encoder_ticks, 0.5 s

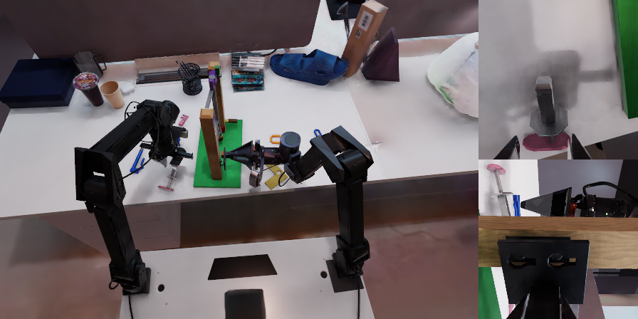R joints 21 118 45 74 -61 -92, 336 6 107, 10 100 0, -1 0 100, 20. L joints -17 111 90 -72 -2 4, 339 211 69, -8 3 -100, -34 -94 0, 33. Camera -145 8 863, 52 -3 -85, -8 -100 -2
2290,3390,2564,2890,1349,1007,20,1857,3307,3069,1225,2029,2091,33

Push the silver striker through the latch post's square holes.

2308,3397,2580,2878,1369,1010,0,1857,3307,3069,1224,2029,2091,33
